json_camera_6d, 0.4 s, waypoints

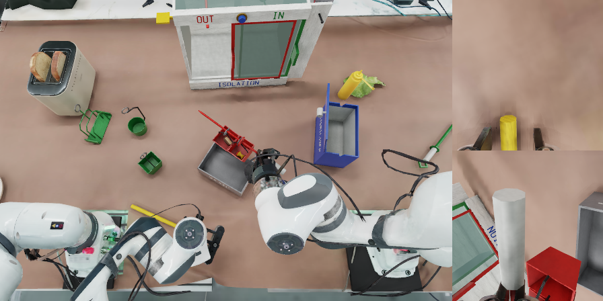R 102 13 828, -4 -48 87, -49 77 40, 6. L -123 307 980, -10 30 95, -38 87 -31, 37. Camera 1037, -1 -33 -94
{"right": {"position": [0.102, 0.013, 0.828], "rotation": [0.869, 0.413, 0.272, -0.493, 0.771, 0.403], "gripper": 0.006}, "left": {"position": [-0.123, 0.307, 0.980], "rotation": [0.918, 0.395, -0.033, -0.384, 0.868, -0.313], "gripper": 0.037}}

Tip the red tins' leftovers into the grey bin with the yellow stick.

{"right": {"position": [0.149, 0.058, 0.830], "rotation": [0.948, 0.052, 0.314, -0.229, 0.796, 0.560], "gripper": 0.000}, "left": {"position": [-0.123, 0.305, 0.979], "rotation": [0.919, 0.392, -0.037, -0.384, 0.872, -0.303], "gripper": 0.000}}
